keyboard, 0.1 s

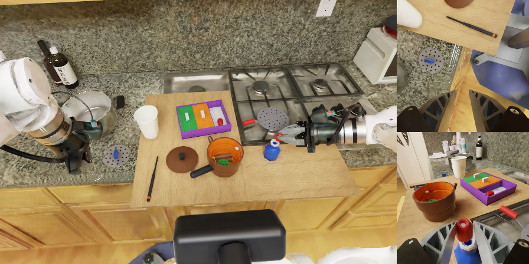R 249 593 484, -89 38 26, 31 7 95, 23. L -300 513 350, 2 98 18, 33 16 -93, 17. Camera 722, -2 76 65, 100 3 0

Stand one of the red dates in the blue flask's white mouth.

R> r2 w1 x11
